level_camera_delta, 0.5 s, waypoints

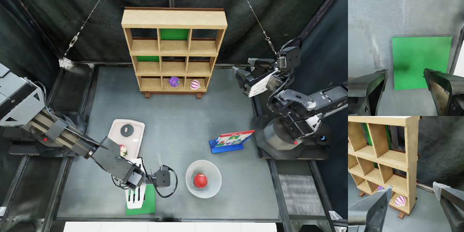R 233 414 400, -52 17 84, 85 0 52, 60. L -118 686 49, 4 99 -12, 7 -12 -99, 56. Camera 723, 1 89 46, 100 -2 0

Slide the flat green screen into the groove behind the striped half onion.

R500500500500500500501 L494519503501499502499
